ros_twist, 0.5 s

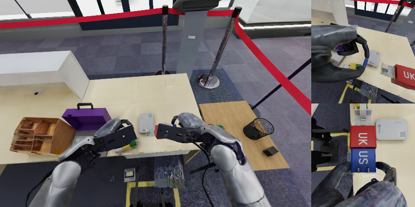R 412 -101 176, 2 38 -92, 100 -2 1, 44, tips 72 91 130, 62 147 131, 38 110 68, 21 117 74, -1 120 70. L 399 71 196, 3 -66 -75, -100 -3 -1, 25, tips 54 -108 131, 42 -144 136, 17 -116 74, -1 -125 83, -22 -128 77. Camera 227 -33 638, 58 1 -82, -3 -100 -3

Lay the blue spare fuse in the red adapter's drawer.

right_twist: {linear: {x: 0.000, y: 0.057, z: -0.018}, angular: {x: 0.14, y: -0.01, z: 0.05}}
right_gripper: {position: 0.030}
right_thumb: {thumb_x: 0.000, thumb_y: 0.000, thumb_z: 0.000}
right_index: {index_x: 0.000, index_y: 0.000, index_z: 0.000}
right_middle: {middle_x: 0.000, middle_y: 0.000, middle_z: 0.000}
right_ring: {ring_x: 0.000, ring_y: 0.000, ring_z: 0.000}
right_little: {little_x: 0.000, little_y: 0.000, little_z: 0.000}
left_twist: {linear: {x: 0.002, y: -0.036, z: 0.016}, angular: {x: -0.11, y: -0.01, z: 0.00}}
left_gripper: {position: 0.018}
left_thumb: {thumb_x: 0.000, thumb_y: 0.000, thumb_z: 0.000}
left_index: {index_x: 0.000, index_y: 0.000, index_z: 0.000}
left_middle: {middle_x: 0.000, middle_y: 0.000, middle_z: 0.000}
left_ring: {ring_x: 0.000, ring_y: 0.000, ring_z: 0.000}
left_little: {little_x: 0.000, little_y: 0.000, little_z: 0.000}
